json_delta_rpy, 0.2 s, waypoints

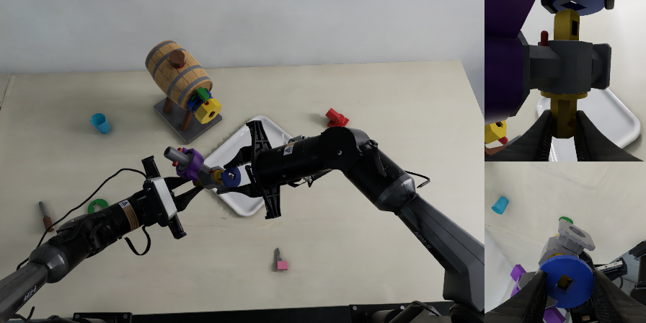R 258 4 271, 12 71 -70, -93 -17 -33, 38. L 274 84 209, 54 -79 -31, -79 -34 -51, 20. Camera 2 -4 857, 44 -1 -90, -3 -100 0

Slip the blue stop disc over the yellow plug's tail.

{"right": {"position": {"x": 2.7, "y": 0.6, "z": 4.2}, "rotation": {"roll": 0.6, "pitch": -0.5, "yaw": -0.8}, "grip": 0.26}, "left": {"position": {"x": 0.0, "y": 0.0, "z": -0.1}, "rotation": {"roll": 0.0, "pitch": -0.1, "yaw": -0.1}, "grip": 0.08}}
